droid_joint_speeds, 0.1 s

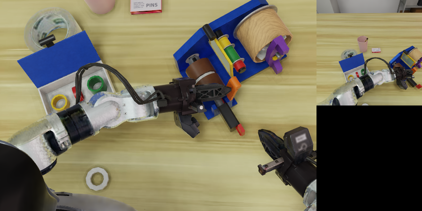R joints 18 -31 -29 8 25 16 70, 203 -262 71, 74 55 -39, -45 83 33, 0. L joints -51 -2 -63 43 87 -14 6, 282 -194 84, 28 -90 -34, -42 -43 80, 0. Camera 1 -204 877, 30 15 -94, 6 -99 -14

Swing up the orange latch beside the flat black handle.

[0.00, 0.00, 0.00, 0.00, 0.00, 0.00, 0.00, 1.00, -0.06, -0.14, -0.01, 0.30, 0.04, 0.06, 0.19, 1.00]
